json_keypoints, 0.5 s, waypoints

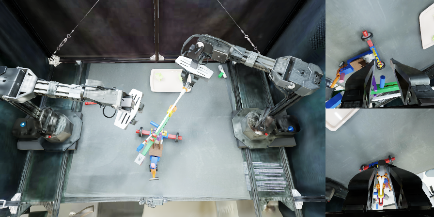R 130 -130 224, -18 11 -98, -55 -83 1, 14. L 2 78 195, 16 -17 -97, 87 -44 22, 30. Camera -319 -5 974, 41 -2 -91, -2 -100 2
{"right": {"points": [151.8, -143.2, 341.3, 138.9, -115.5, 224.0, 120.3, -143.7, 224.3]}, "left": {"points": [-17.7, 97.5, 311.5, 23.6, 66.7, 200.3, -20.3, 88.7, 189.2]}}

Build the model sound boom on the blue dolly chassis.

{"right": {"points": [151.3, -143.1, 341.4, 134.9, -121.2, 224.1, 123.9, -137.8, 224.3]}, "left": {"points": [77.0, 140.0, 227.0, 112.9, 183.1, 118.0, 63.3, 191.3, 116.5]}}
